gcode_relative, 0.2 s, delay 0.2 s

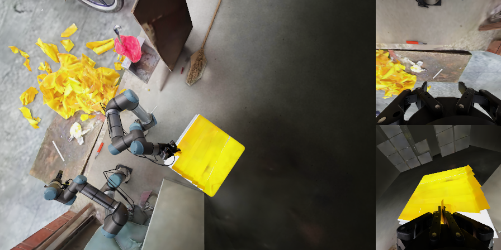R -447 -257 884, -72 -15 -67, 8 95 -30, 6. L 375 314 612, 46 2 -89, -2 100 1, 88. Camera -464 -387 2109, 1 -4 -100, -94 -35 0

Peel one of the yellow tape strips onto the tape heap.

T1 G91 G1 X-7.7 Y-42.3 Z22.6 A2.4 B3.3 C2.5 S0.0
